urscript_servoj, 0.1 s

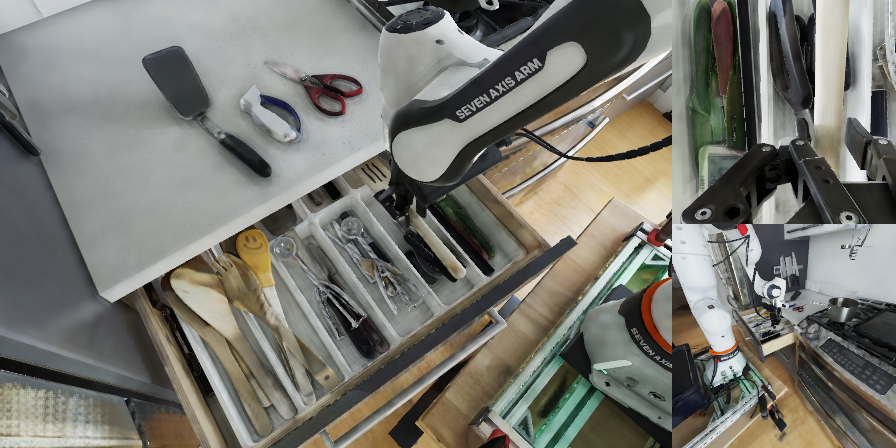R joints 0 5 12 -146 7 139 16, 376 104 -70, -25 6 -97, 18 98 1, 34. Camera 209 442 591, 33 -31 -89, -68 -73 0
servoj([-0.0004, 0.0960, 0.2170, -2.5489, 0.1274, 2.4221, 0.2712])
rq_move(158)

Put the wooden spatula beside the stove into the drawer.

servoj([0.0051, 0.1848, 0.2066, -2.4896, 0.0707, 2.4721, 0.2954])
rq_move(255)
